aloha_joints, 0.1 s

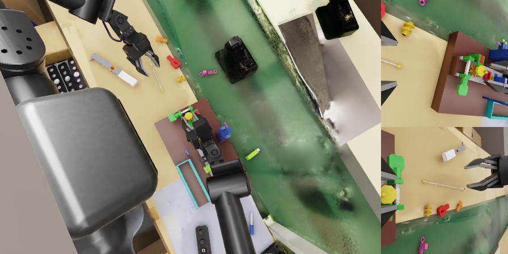R joints -38 -38 86 -105 -33 15 16, 277 92 137, 2 85 -52, 100 -3 -2, 35. L joints -57 96 -108 -112 30 -7 -29, 239 334 151, 16 -60 -79, -97 -26 1, 47. Camera 192 -67 973, 8 16 -98, 88 -48 0
[-0.992, 1.671, -1.887, -1.960, 0.532, -0.131, -0.511, 0.45, -0.664, -0.658, 1.500, -1.838, -0.581, 0.265, 0.276, 0.33]

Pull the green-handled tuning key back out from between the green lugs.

[-0.992, 1.671, -1.887, -1.960, 0.532, -0.131, -0.511, 0.44, -0.685, -0.718, 1.483, -1.928, -0.606, 0.291, 0.275, 0.32]
